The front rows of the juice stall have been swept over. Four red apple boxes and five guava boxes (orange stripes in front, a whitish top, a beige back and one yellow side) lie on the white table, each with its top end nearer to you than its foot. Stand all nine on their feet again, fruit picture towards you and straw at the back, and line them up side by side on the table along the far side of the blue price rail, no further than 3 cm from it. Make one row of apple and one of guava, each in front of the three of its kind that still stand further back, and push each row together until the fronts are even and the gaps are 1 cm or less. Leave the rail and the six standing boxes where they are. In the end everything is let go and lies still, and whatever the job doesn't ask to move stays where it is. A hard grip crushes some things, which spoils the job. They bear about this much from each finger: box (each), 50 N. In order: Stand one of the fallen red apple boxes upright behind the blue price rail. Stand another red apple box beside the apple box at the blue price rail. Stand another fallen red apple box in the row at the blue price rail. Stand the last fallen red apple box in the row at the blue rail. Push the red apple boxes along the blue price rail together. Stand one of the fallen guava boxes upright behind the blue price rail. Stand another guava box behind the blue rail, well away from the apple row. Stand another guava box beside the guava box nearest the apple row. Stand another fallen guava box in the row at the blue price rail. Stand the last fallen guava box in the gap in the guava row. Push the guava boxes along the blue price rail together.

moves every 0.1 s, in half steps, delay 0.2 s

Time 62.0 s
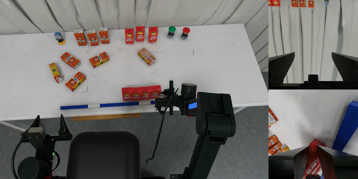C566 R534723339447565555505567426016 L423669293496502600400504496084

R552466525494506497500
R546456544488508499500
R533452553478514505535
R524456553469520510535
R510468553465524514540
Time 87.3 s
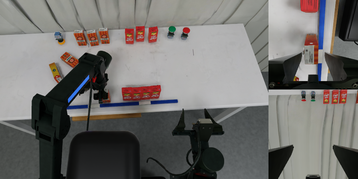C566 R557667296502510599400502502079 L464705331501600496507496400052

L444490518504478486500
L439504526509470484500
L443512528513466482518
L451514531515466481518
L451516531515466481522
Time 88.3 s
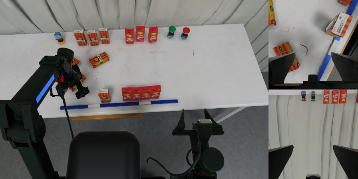C566 R557667296502510599400502502079 L440705340522597513548501412082

L453524534516464483500
L452526533516464483500
L455528531514468484500
L459530526512472484500
L471520522510480488500
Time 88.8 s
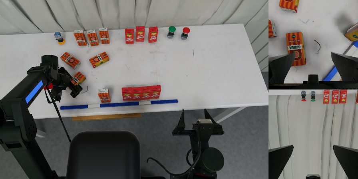C566 R557667296502510599400502502079 L429713345528591530571501429082

L477514517506488494500
L481514515504496498500
L482514512
L482510512
L485506510
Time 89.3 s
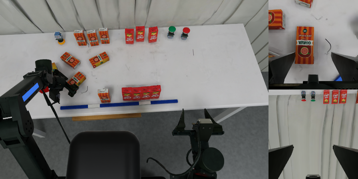C566 R557667296502510599400502502079 L422718348529589536579499438082

L487506509
L488506511
L486506512
L488504511
L493500508
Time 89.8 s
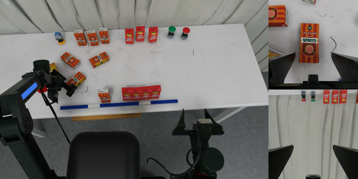C566 R557667296502510599400502502079 L419721349530589536579498439082

L497498506
L498496505
L498496505
L498496505
L498498505
L497498504
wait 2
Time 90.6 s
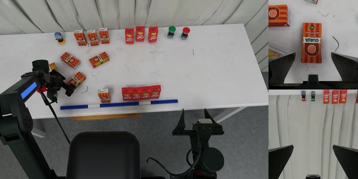C566 R557667296502510599400502502079 L418721350530588537579499438082

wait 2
L501514502
L503528501502500499500
L503536501
L504536498
L502528499
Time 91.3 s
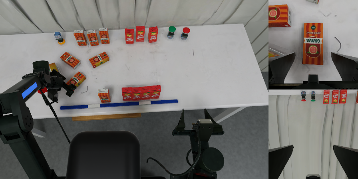C566 R557667296502510599400502502079 L418724351530588538579500438082

L502522499
L502516499
L501512497
L503508496499498498460
L503506496497498499460
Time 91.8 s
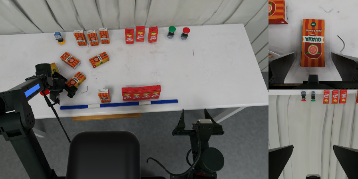C566 R557667296502510599400502502079 L418729351530587538579500438082

L501504497497500499463
L501504497497500499482
L501504497497500499484
L501502497499500498484
L502502499500500500484
